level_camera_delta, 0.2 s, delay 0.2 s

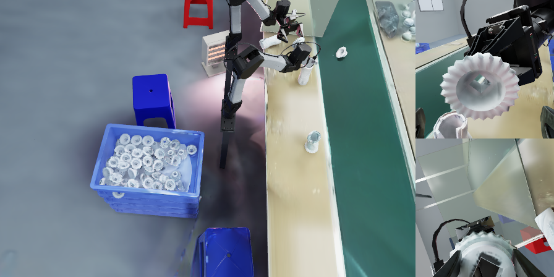R 499 1153 1143, 38 24 89, -33 94 -11, 39. L 472 1155 1205, 33 0 -94, -94 -1 -33, 92. Camera 1389, 0 89 46, 100 0 0

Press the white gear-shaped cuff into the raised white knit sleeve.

R500499499500500500461 L515494462500499500501
